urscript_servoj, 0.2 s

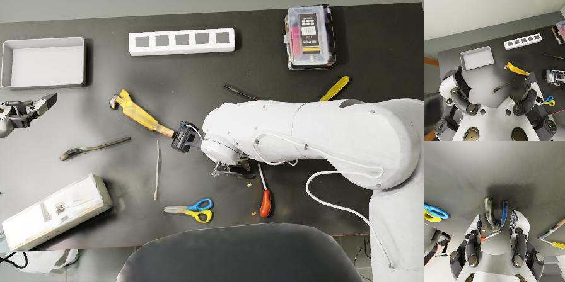R joints 26 -94 -57 -90 35 5 37, 353 -39 20, -1 -1 -100, 89 -45 0, 62. L joints 79 -54 -112 -125 36 -5 -77, 456 342 294, 78 -23 -58, -26 -96 4, 121. Camera 199 5 969, 20 -1 -98, -6 -100 0
servoj([0.4458, -1.6391, -0.9885, -1.5778, 0.6034, 0.0947, 0.6539]) # right
rq_move(123) # right
servoj([1.3794, -0.9423, -1.9503, -2.1783, 0.6246, -0.0793, -1.3431]) # left
rq_move(0) # left

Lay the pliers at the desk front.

servoj([0.4296, -1.6434, -0.9942, -1.5662, 0.6001, 0.0996, 0.6465]) # right
rq_move(130) # right
